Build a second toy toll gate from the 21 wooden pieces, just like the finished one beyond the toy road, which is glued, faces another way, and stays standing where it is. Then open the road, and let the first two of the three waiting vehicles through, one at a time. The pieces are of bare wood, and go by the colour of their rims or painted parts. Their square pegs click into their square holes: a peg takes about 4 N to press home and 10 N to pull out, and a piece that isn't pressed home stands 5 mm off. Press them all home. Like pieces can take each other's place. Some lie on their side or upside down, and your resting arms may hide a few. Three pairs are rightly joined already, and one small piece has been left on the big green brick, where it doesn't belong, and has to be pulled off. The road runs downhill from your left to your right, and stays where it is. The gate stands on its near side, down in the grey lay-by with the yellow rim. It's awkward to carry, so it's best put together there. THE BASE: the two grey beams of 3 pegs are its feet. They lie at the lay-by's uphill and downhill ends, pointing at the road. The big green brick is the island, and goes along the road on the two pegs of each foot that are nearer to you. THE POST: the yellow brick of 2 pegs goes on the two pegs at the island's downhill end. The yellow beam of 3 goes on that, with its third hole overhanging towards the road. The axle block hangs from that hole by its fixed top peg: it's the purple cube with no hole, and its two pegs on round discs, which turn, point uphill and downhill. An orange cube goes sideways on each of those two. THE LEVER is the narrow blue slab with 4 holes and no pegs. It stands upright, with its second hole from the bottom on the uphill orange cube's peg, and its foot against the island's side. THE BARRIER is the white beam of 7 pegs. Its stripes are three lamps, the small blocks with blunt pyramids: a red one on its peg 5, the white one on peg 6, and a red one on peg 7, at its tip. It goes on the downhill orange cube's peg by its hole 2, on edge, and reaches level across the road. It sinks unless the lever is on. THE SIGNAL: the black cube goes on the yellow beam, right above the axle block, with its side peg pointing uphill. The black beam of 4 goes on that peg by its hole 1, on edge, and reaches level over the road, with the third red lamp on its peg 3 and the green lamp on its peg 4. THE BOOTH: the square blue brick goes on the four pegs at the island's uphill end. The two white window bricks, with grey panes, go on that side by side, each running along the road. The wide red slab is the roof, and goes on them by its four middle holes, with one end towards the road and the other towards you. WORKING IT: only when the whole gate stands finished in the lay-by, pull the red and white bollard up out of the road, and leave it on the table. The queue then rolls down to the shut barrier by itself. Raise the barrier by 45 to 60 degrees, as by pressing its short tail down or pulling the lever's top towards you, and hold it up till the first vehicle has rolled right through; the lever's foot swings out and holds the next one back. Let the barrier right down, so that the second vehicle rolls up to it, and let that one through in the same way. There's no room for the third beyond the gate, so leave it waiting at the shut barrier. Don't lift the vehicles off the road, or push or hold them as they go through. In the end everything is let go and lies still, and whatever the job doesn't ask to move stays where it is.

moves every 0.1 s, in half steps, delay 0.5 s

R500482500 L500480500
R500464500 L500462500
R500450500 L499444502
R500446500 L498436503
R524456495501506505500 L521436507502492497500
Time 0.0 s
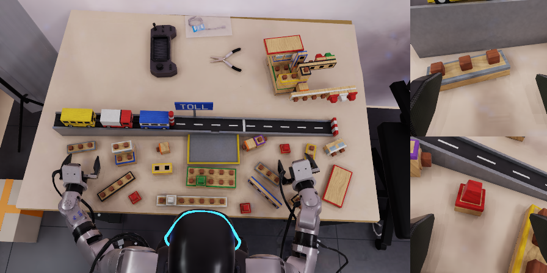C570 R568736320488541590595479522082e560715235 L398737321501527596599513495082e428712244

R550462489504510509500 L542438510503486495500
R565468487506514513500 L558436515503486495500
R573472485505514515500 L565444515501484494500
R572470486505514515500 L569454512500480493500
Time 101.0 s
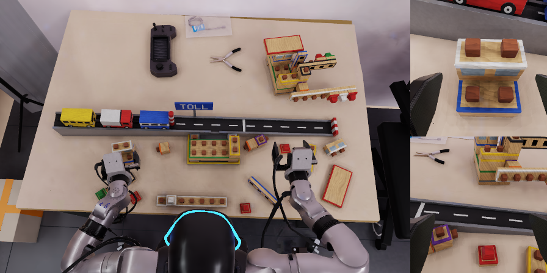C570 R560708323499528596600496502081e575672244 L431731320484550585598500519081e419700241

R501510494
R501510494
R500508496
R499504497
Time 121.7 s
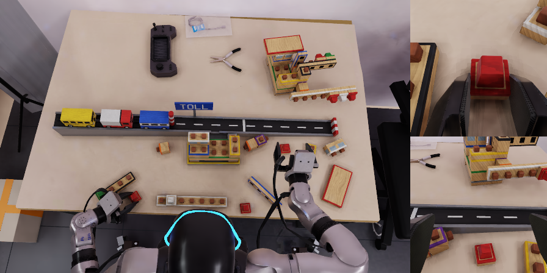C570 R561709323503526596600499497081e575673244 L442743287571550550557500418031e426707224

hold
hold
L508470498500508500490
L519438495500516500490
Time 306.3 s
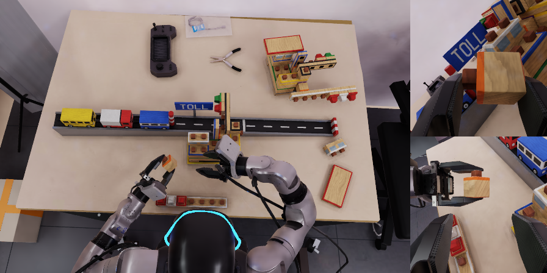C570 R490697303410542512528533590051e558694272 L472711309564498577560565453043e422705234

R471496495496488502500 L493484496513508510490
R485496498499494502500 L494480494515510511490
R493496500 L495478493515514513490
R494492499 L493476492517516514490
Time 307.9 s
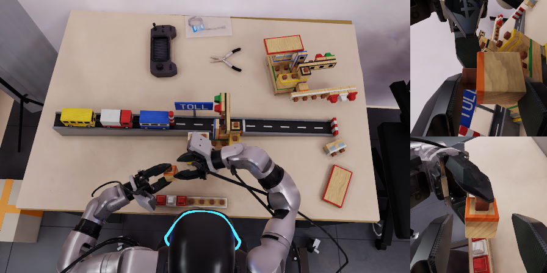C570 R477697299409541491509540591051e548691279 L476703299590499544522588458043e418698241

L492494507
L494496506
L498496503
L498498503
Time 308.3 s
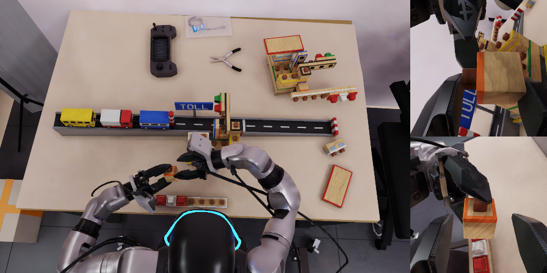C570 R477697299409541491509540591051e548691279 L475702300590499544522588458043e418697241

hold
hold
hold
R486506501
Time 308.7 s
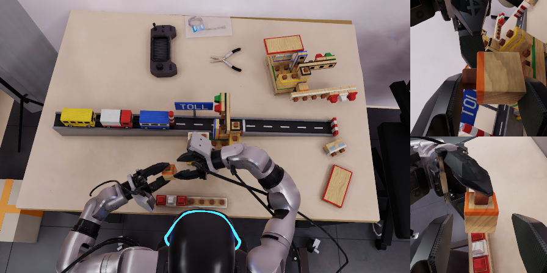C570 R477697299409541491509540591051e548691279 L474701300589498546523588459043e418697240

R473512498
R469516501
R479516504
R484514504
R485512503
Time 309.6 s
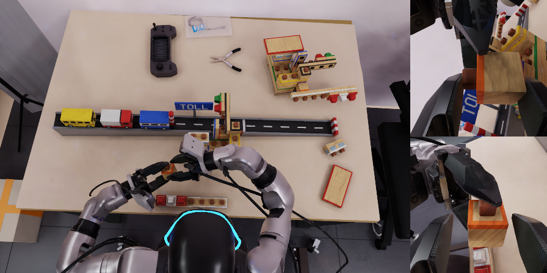C570 R472699299409540490508540591051e544692280 L474701301589498547523588460043e418697240

R490510501
R494510503
R498508503
R500506504500502500460
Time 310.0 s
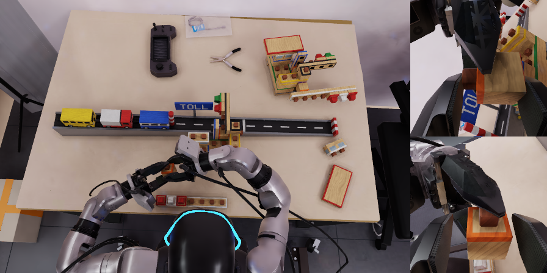C570 R469700298409540490508540591051e542693281 L474701301589498546523588460043e418697241

R501506503500502500460
R501506503500502500463
R500504500498500499470
R500504500498500499470
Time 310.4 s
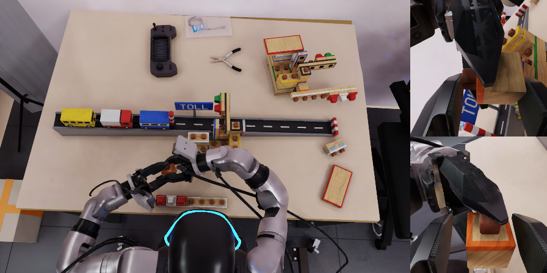C570 R468700298409540490508540591051e542694281 L474701301589498546523588459043e418697241

R500502500500500500470
hold
hold
hold
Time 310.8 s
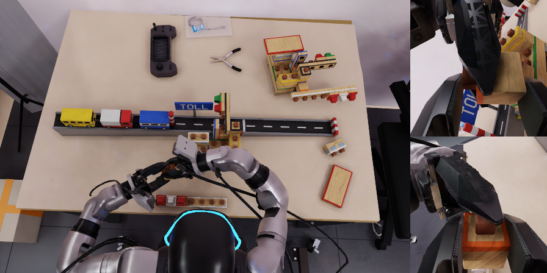C570 R468701299409540491509540591031e542694281 L474701301589498546523588459043e418697241

hold
L500498500500500500521
L500498500500500500521
L501500498500500500518
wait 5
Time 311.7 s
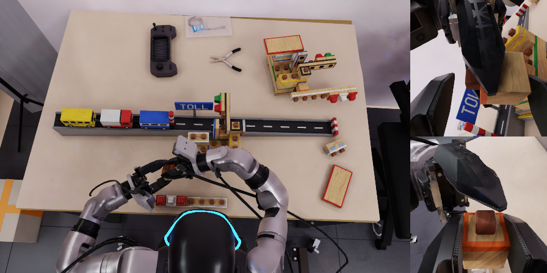C570 R468701299409540491509540591031e542694281 L474701301588498547523588460062e417697240

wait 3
R521478500496506502490 L489502498497494494500
R544458500494510506490 L480500498494488487500
R551446495491510511490 L476498498493486484500
R559456502488518516490 L492492509491482479500
R565462507485524522490 L509492521488478472500
R548474505488518516490 L512494519490482478500
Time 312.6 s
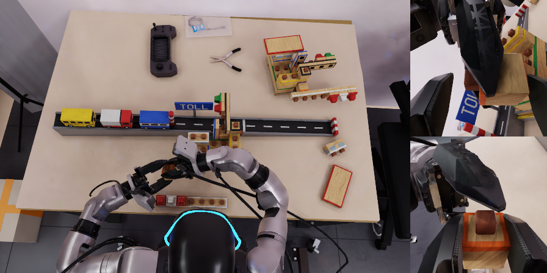C570 R469701299409541493510540591031e543694280 L474702300588498547524588459062e418697239

R544476507490518517490 L522500522487482479465
R551482515488522521490 L531500530484478475465
R562490524483530525490 L541500537480474470478
R559490525485532526490 L544504537479472472500
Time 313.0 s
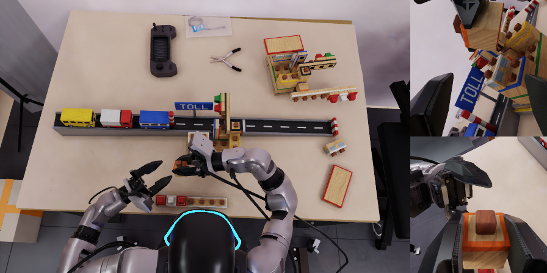C570 R480694301406533502518546587031e549695277 L472701302582491557538582458062e419699236

R556496527485532526490 L545506535479472472500
R555500529485532526490 L543508534481472473500
R554504531485532526490 L546508533481474473500
R554508531485532526490e497540461 L546508533480474475500
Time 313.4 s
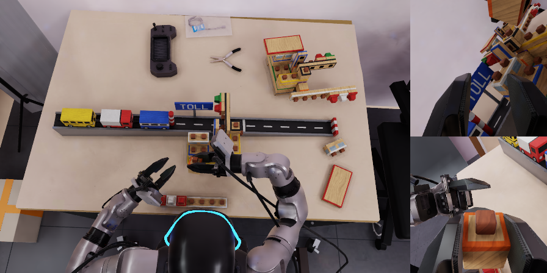C570 R489691304404523514525555580031e556699271 L476701307571484569556571458028e422705237

R553508533488532525490e490540465 L547508531480474475500
R555512534486534524490 L547508531480474475500
R558518536484534521490 L547506531483474474500
R555516534483534525490 L547506531482474476500
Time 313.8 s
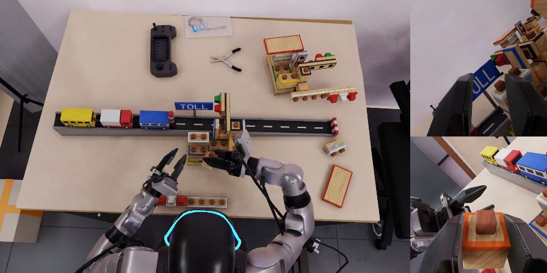C570 R499693309406511532531567568031e560705262 L483701314554481582576554463028e431715241

R554514531483532525490 L547510531482474476500
R554514531483532525490 L549508531482476476500
R554516531483532525490e472530484 L551506532482476476500
R535512520489520519490e473524491 L537502519489486487500e560494520
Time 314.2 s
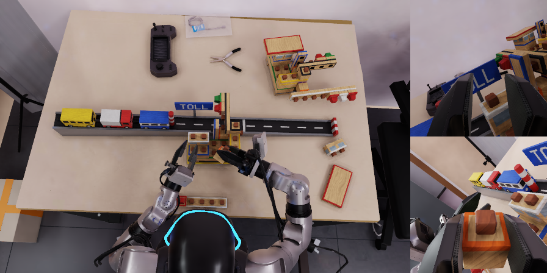C570 R509695314413502550533577555031e559711256 L490700321535483592590534472028e445722247

R517508507493508508490e486512497 L522500506498494496500e519494515
R505510499e502500497 L511494497e492496514
R498506496e502500497 L518488492504504500500e491496516
R496504495e502500497 L521486491503506499500e491496516
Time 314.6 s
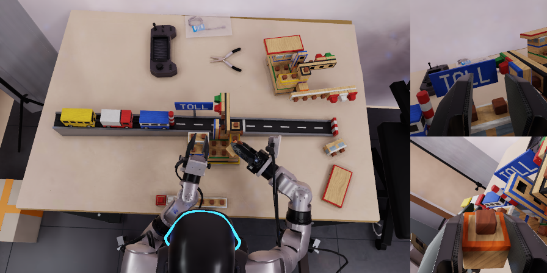C570 R518698320426495567530586540031e557714252 L497702327516490598598514486028e459725252

R513510505493510508490 L536488505497496489500
R512510507493510508490e491508492 L531490506497496489500e528490519
R510504506496508507490e493506496 L517500507497496494500e512492516
Re497502501 Le487496515
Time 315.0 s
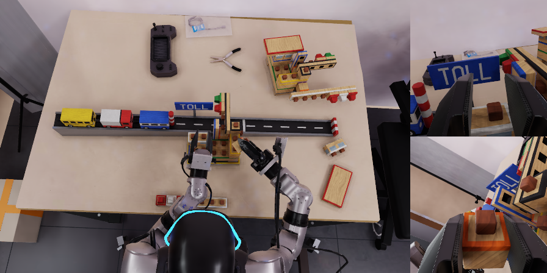C570 R521698322429494571529588537031e555717251 L496703329510493599599513491028e464724255

Re500500500 L505498499e487494515
R517506510495510509490 L526498508496492491500
R517506510495510509490e490508497 L526496508496492491500e527488518
R512506507496508507490e491506499 L515500506496494495500e511490518
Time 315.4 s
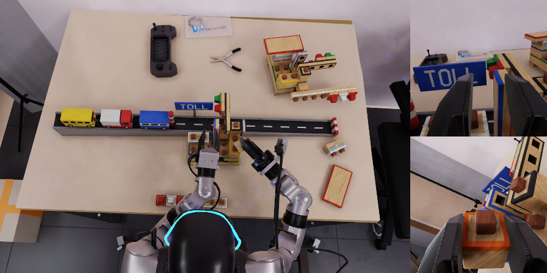C570 R523700323433494574528590533031e554717250 L500702330508494600599508493028e467722258

R503504502e496502500 Le486494517
Re500500500 Le487494515
R519510511493512508490 L524500511496492491500
R538518522487522515490 L521498512496492491500
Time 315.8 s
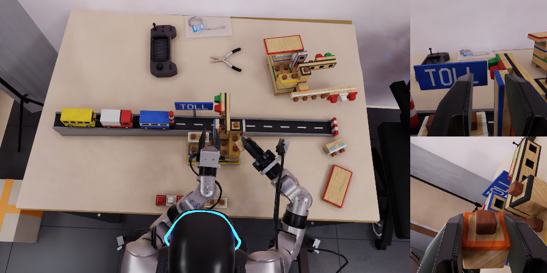C570 R525700324436493576526592531031e553718250 L504701331506495600600503494028e466722260

R551524532483530522490 L511502509496494495500
R550530533484532523490e458518506 L493502505
R546536536484534523490e448520510
R543548538484534521490
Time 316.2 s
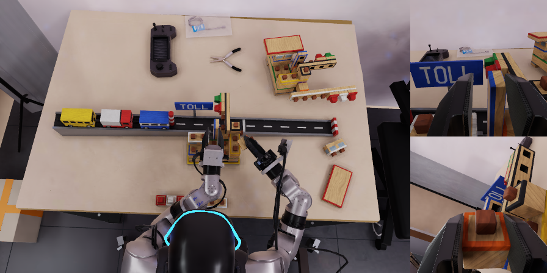C570 R526700324438492578525592529031e552719250 L504702331503496600600502497028e468720262

R540554539482534520490 L497496501
R525558537485530519490
R512552532489524515490
R503546527491518511490
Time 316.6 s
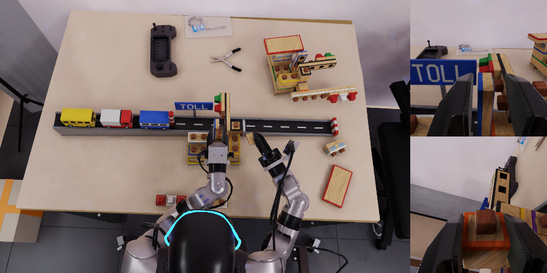C570 R534705330455492589514598516031e547721250 L507702332501498600600500499028e471719263

R497536521493512508490e472500512
R487528515496506502490e476500509
R483522509
R480518507
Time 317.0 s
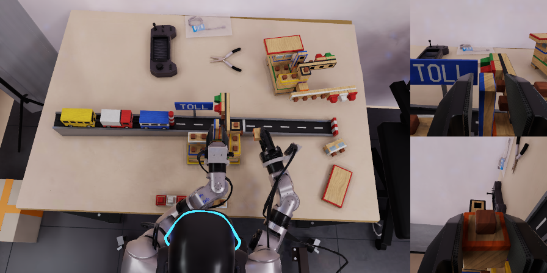C570 R540715336474497597504600504031e539723251 L506702333500498600600500500028e471719264

R478512506500498500490
R475512507
R475508507
R475510507
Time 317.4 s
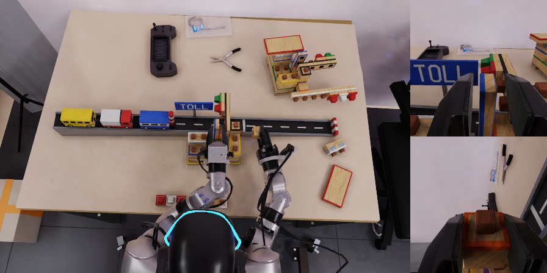C570 R541721339481499598500600501031e535723252 L506702333500498600600500500028e471719264

R476506505501498498490
R479502504
R484496504
R485494503
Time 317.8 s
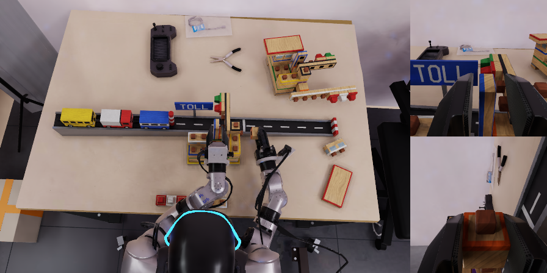C570 R540724340483500598499600500031e534723252 L506702333501498600600500499028e471719264

R483494502501494498490
R483496502501494498490
R487496502
R492496502
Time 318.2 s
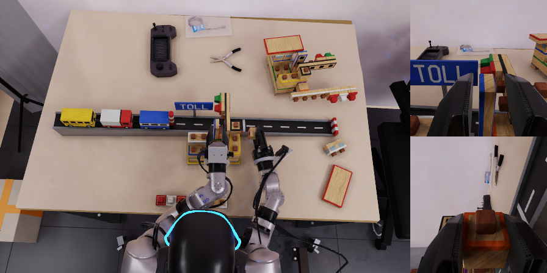C570 R539725340484500599498600500031e533723253 L506702333501498600600500499028e471719264

R497498501
hold
hold
L500510512
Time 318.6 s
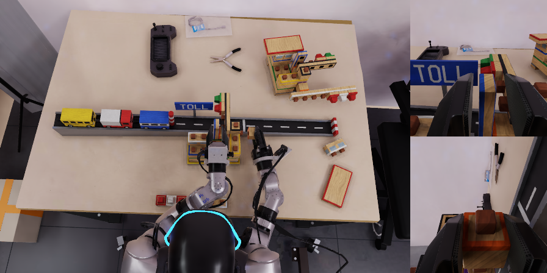C570 R537725340482500598499600500031e533723253 L506702333501498600600500499028e471719264

L499516522497500501500
L498520527
L496518523
L498516520
L497512517
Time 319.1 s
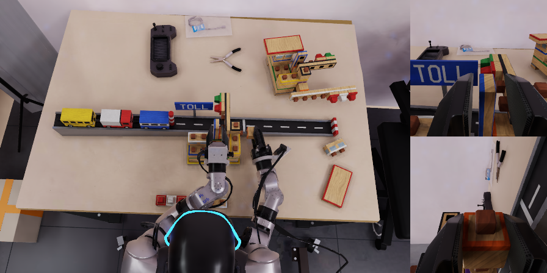C570 R537725340482500598499600500031e534723253 L506702333500498600600500500028e471719264

L499512518
L498512515
L498512515
L499510513
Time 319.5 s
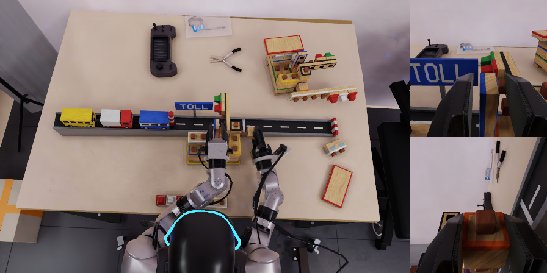C570 R537725340482500598499600500031e534723253 L506705337500499600600501500028e471718265

L498506511
L499504506
L499502502498500499472
L499502502498500499472
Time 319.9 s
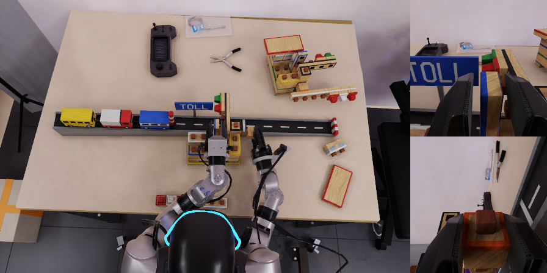C570 R537725340481500598499600500031e534723253 L506707339500499600600501500028e471718266

L499500502498500499485
L499500502498500499485
L499500502498500499485
hold
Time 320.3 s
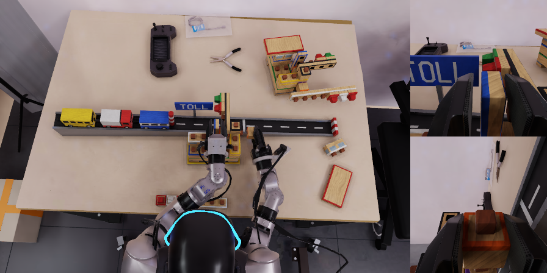C570 R537725340481500598499600500031e534723253 L506707340500499600600501500016e471717266

hold
hold
hold
R495498497
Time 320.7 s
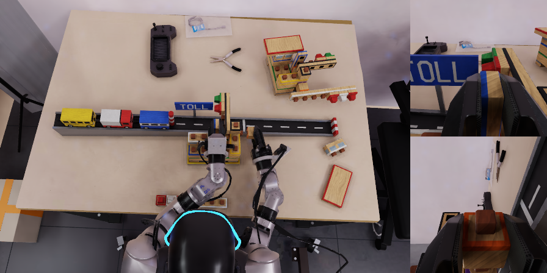C570 R537725340481500598499600500031e533723253 L506707340501500600600500499016e471717266

R489498496
R487496495
R487500495
R489502496
R492504498
R494506499
R497506498
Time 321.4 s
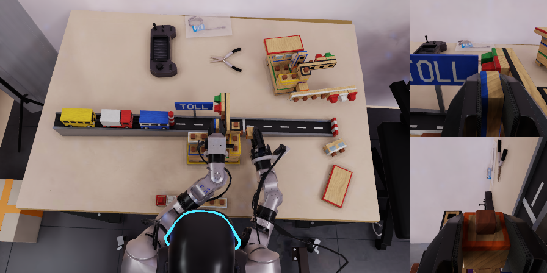C570 R535724340481499598499600501031e533724253 L506707340501500600600500499016e471717266

R497504498
R497504498
R497504498
R498504499
